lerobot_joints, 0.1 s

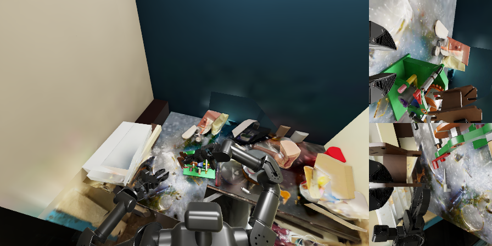R joints -103 -37 84 -96 76 -50 -18, 456 81 274, 4 82 -57, -93 24 29, 6. L joints 37 69 25 -132 75 19 -9, 439 214 146, 69 -65 -32, -61 -76 22, 37. Camera -75 76 1192, 70 -1 -71, -2 -100 0
{"right_j1.pos": -103.2, "right_j2.pos": -37.3, "right_j3.pos": 83.9, "right_j4.pos": -96.0, "right_j5.pos": 76.4, "right_j6.pos": -50.0, "right_j7.pos": -18.2, "right_grip.pos": 6, "left_j1.pos": 36.6, "left_j2.pos": 69.0, "left_j3.pos": 25.1, "left_j4.pos": -131.6, "left_j5.pos": 75.5, "left_j6.pos": 18.5, "left_j7.pos": -9.4, "left_grip.pos": 35}

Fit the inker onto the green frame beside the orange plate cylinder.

{"right_j1.pos": -104.4, "right_j2.pos": -35.7, "right_j3.pos": 84.5, "right_j4.pos": -95.0, "right_j5.pos": 81.1, "right_j6.pos": -49.6, "right_j7.pos": -20.5, "right_grip.pos": 0, "left_j1.pos": 36.6, "left_j2.pos": 69.0, "left_j3.pos": 25.1, "left_j4.pos": -131.6, "left_j5.pos": 75.5, "left_j6.pos": 18.5, "left_j7.pos": -9.4, "left_grip.pos": 35}
